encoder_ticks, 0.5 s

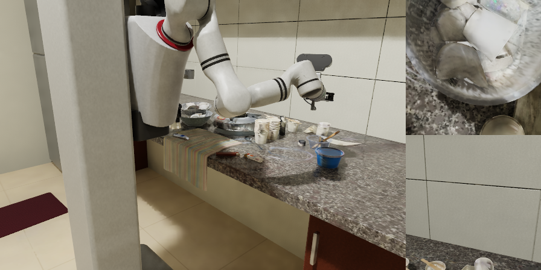R joints 7 111 -60 -86 -103 -53 119, 506 -310 203, 89 35 -28, 37 -93 2, 31. L joints -28 -90 106 107 124 104 -225, 261 235 63, 0 -5 -100, 0 -100 5, 43. Camera -488 -842 404, 62 73 -31, 76 -65 0
2129,3306,1362,1070,873,1440,3406,31,1734,1029,3253,3264,3454,3236,-512,43

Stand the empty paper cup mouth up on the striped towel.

2090,3251,1334,1131,1089,1186,3215,30,1869,1085,2986,3183,3117,3191,-285,39
